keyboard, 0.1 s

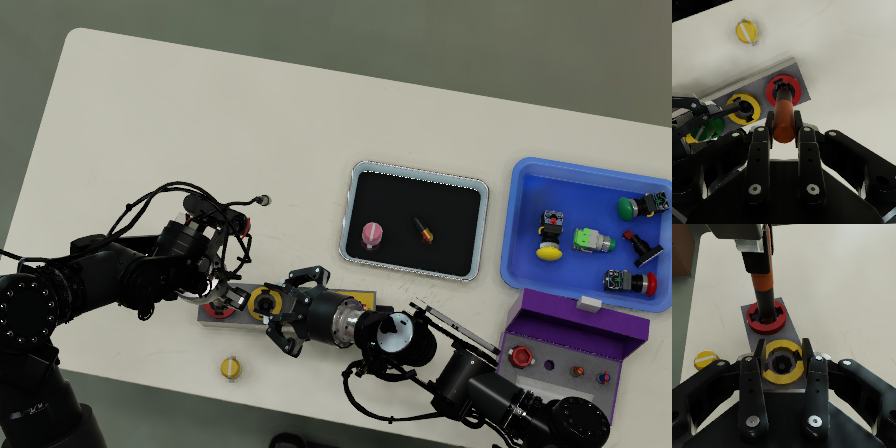R -105 1264 206, -75 59 29, 36 0 93, 39. L -181 1207 212, 0 100 2, -89 -1 46, 23. Camera 1374, 0 97 25, 100 0 0

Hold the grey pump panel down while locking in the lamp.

L> f3 x15
